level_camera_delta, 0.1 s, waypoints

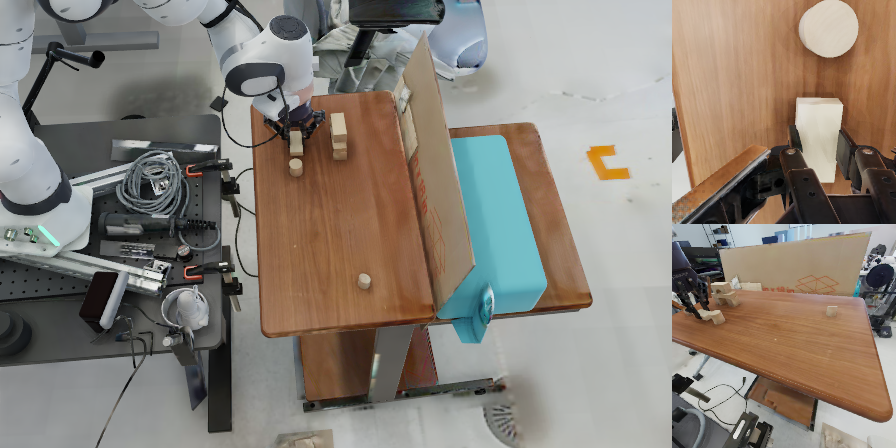R -92 1209 933, -1 100 0, 100 1 6, 29. Camera 1226, 0 86 51, 100 0 0

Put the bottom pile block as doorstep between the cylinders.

R501504499499502498471
